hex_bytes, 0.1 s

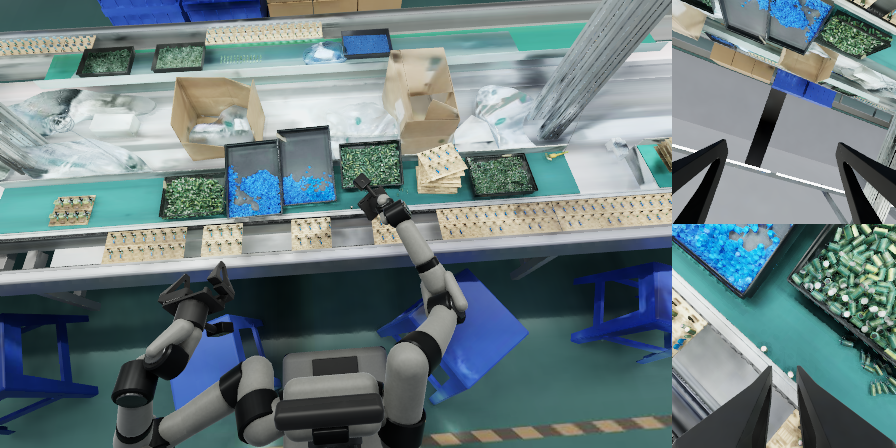R 75 1043 571, -45 78 44, 70 0 72, 20. L -297 714 222, -7 39 92, -93 32 -21, 90. Camera 1090, -1 90 43, 100 2 0

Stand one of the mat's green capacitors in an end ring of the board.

7F8804818800800800C5B800800800800800800021
